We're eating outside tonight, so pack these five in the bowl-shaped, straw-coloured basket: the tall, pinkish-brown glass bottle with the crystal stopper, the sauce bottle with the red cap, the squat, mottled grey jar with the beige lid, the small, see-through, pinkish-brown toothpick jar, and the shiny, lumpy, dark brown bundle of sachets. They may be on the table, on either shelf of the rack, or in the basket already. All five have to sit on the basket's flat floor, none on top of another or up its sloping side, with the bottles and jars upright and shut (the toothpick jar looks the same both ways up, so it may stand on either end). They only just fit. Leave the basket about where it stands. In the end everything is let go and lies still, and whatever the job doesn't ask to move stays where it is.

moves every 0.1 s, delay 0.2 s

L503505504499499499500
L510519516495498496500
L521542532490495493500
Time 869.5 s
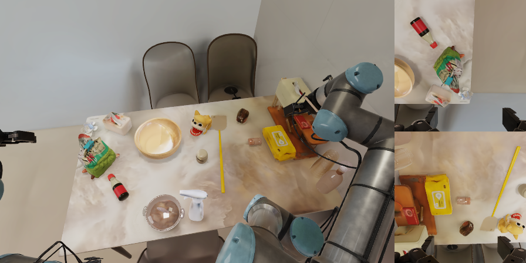C551 R594649391492589546401499485087 L358644353492585551401501484088

L533570549483491489500
L544599560476487485500
L538586550480489488500
L544606550475485486500
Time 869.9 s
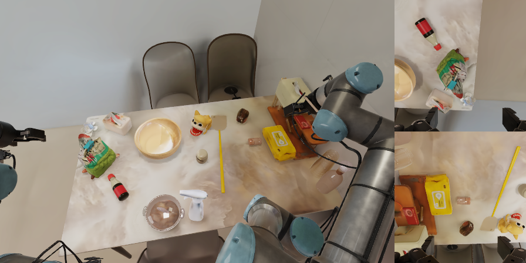C551 R594649391492589546401499485087 L363655361496590543402506479088

L548624546472482486500
L539602535477485489500
L543620530473482489500
L544630521471480490500
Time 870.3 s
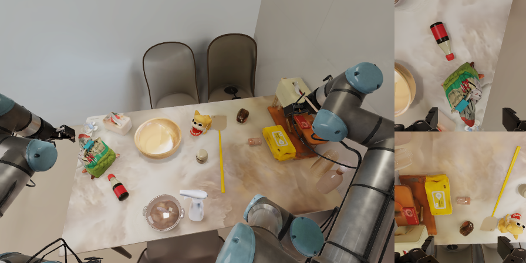C551 R594649391492589546401499485087 L374681374503597523407511465088

L535605513476483492500
L536612506474482493500
L533608498475482494500
L530602494476483495500
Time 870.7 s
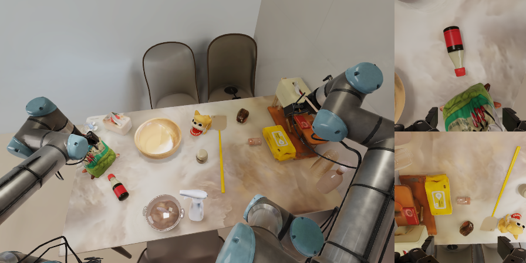C551 R594649391492589546401499485087 L383708379509600503414509450088

L524584492480486497500
L516558493486490498500
L509535495492494499500
L505519497496497500500
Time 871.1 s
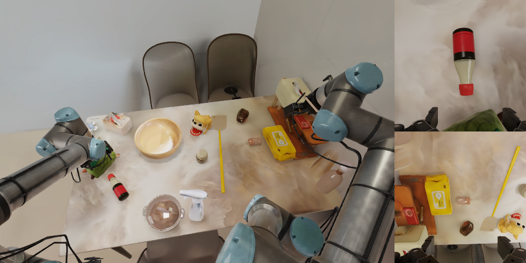C551 R594649391492589546401499485087 L390731378514598486422502438088

L503509498
L502504499
L501502499
hold
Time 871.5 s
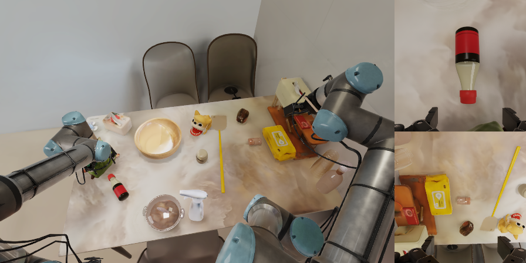C551 R594649391492589546401499485087 L391735377514598483423500436088

hold
hold
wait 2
L500505499500499500476
L501511497500499500476
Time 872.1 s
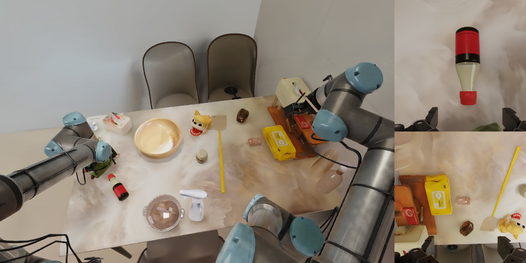C551 R594649391492589546401499485087 L391735377514598483423500436088

L501511497500499500476
L502515495
L503517494500500499485
L502515495
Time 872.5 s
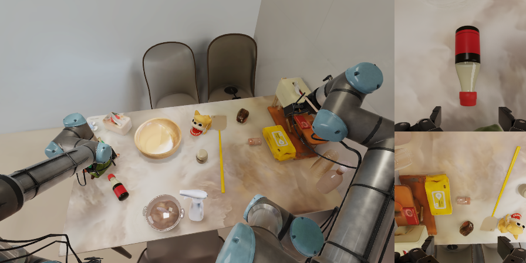C551 R594649391492589546401499485087 L391737376514598483424500435065

L503517495
L503519495
L503521496
L504522496
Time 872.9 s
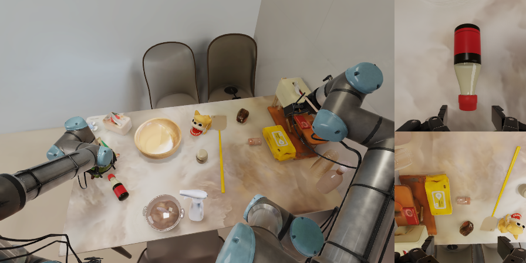C551 R594649391492589546401499485087 L392741375515597483424500435065

L504523496
L504524495
L503521496
L503519496
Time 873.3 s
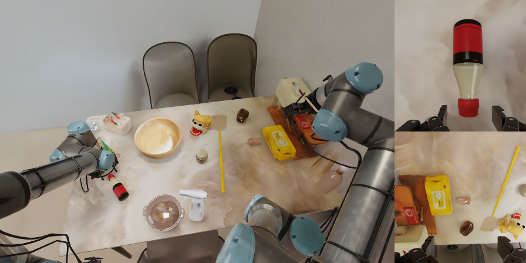C551 R594649391492589546401499485087 L392747374515597483424500435065

L502514497500500500460
L502511498500500500460
L502507499500500500460
L501505499
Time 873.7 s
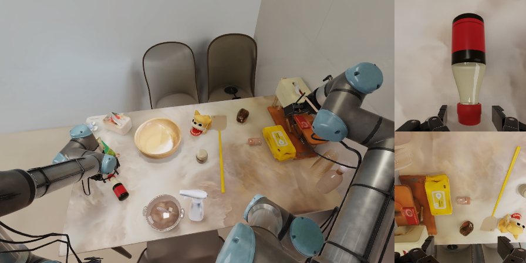C551 R594649391492589546401499485087 L393751373515597483424500435065

L501503500500499500460
L500501500500499500460
L500501500500500500467
L500501500500500500467
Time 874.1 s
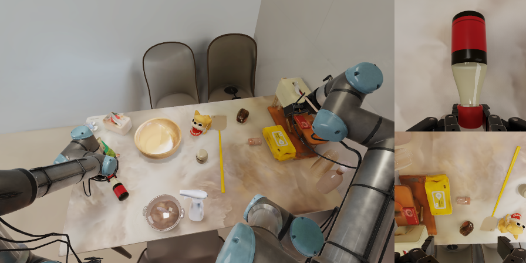C551 R594649391492589546401499485087 L393752373515597483424500435033

L500500500500500500467
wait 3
L500493499
L500485499
L503464503504498506490
L505444507508497511490
L510429513512495517490
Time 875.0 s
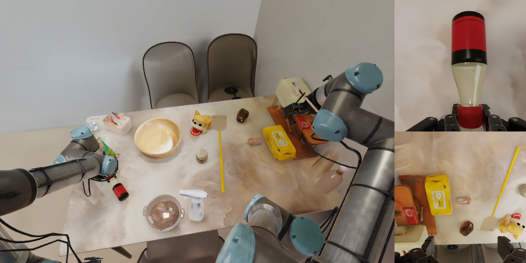C551 R594649391492589546401499485087 L393750372514597483424500435033

L513419516516493521490
L517415519518492524490
L519413522519492525490
L516433518515494519490
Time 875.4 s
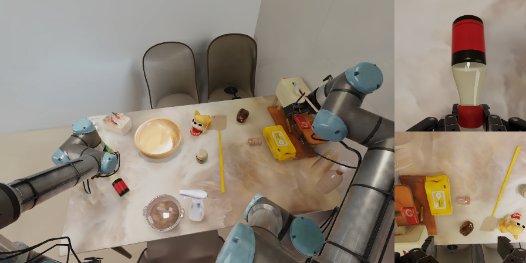C551 R594649391492589546401499485087 L395734375500600492427495432034

L518433520515494520490
L520432521516494520490
L523427524517493522490
L526421527519493524490
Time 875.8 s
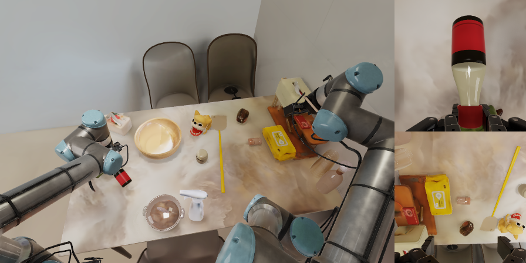C551 R594649391492589546401499485087 L400717380482598505432491427034

L529418530519492525490
L523436524515494519490
L525436525515494519490
L527437526516494520490
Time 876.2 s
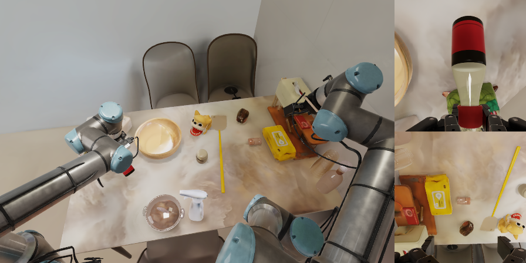C551 R594649391492589546401499485087 L405700386462591516439489421034

L530431530517493522490
L525445524514495518490
L518460518510497513490
L511476510506498507490
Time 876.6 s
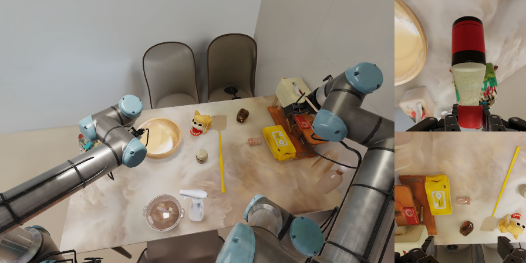C551 R594649391492589546401499485087 L412685393446581524445489417034

L506487506503499504490
L503493503
L501496502
L500498501
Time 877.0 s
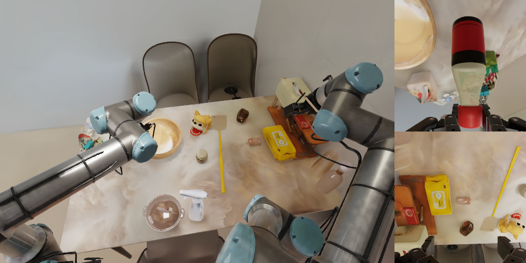C551 R594649391492589546401499485087 L414680395441576527447489416034

hold
hold
hold
hold
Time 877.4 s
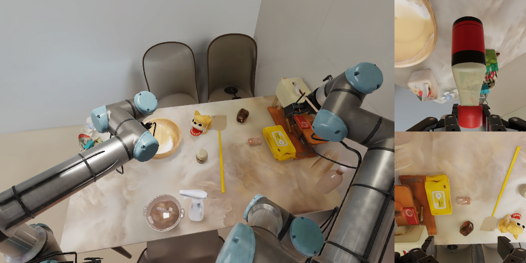C551 R594649391492589546401499485087 L414679395441576527448489415034

L501502501500499500490
L504505505501497503490
L509510512503494508490
L515515521506490513490
L523521529509488519490
L530527536512487523490
L537532540515488526490
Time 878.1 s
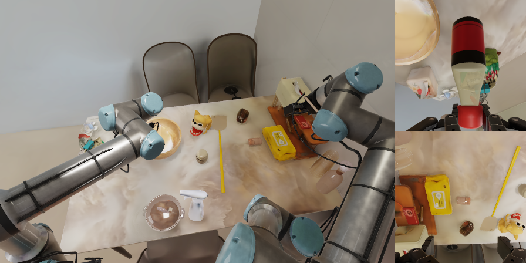C551 R594649391492589546401499485087 L416682399434570526453488412034

L543537543518491527490
L546541544519494527490
L548543542519497525490
L546543538518500522490
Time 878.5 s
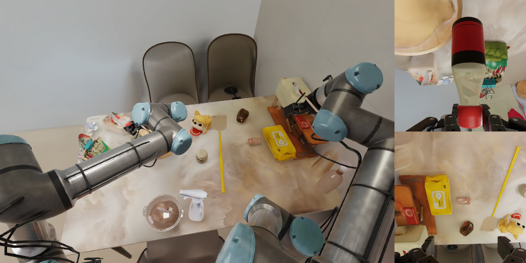C551 R594649391492589546401499485087 L425689408418551526465491407034

L541539532516502518490
L531531524512503514490
L521521515508502509490
L513512509505501505490
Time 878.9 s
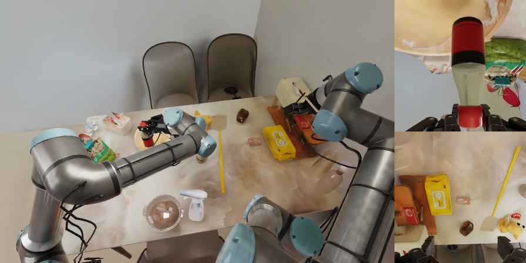C551 R594649391492589546401499485087 L435699417410532531466498406034

L507506504502501503490
L504503502
L502502501
hold
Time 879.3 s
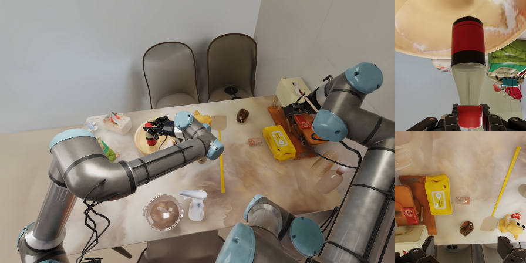C551 R594649391492589546401499485087 L438702419410527533465500406034

hold
hold
hold
hold
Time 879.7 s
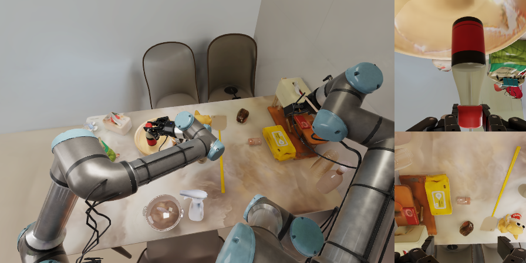C551 R594649391492589546401499485087 L438702420410526534465500406034

hold
L498505498
L496510496
L495514494
L494518493
L493519492
L493519492
L495520493
